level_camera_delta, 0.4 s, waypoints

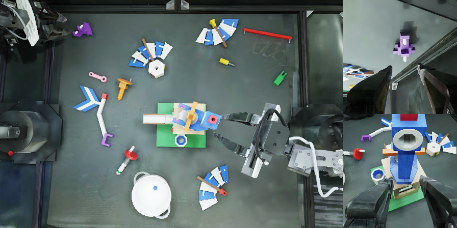R 104 482 15, -81 50 32, 36 -1 93, 33. L -342 616 336, 51 83 21, -37 0 93, 35. Camera 694, -2 100 9, 100 2 0

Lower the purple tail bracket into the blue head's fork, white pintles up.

R500500500500500500501 L523541514501500497499
